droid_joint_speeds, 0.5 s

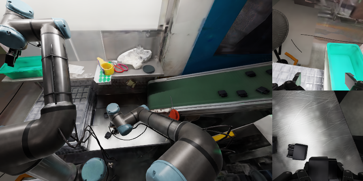R joints 129 -83 121 -129 -91 -37, 283 159 88, 1 0 -100, -97 26 -1, 55. L joints 108 -82 53 -74 -51 96, 419 691 604, -3 65 -76, 96 23 16, 88. Camera -76 27 949, 68 0 -74, 4 -100 3

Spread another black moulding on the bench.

[0.01, 0.02, 0.06, -0.08, 0.00, 0.01, 0.83, 0.00, 0.00, 0.00, 0.00, 0.00, 0.00, 0.00]
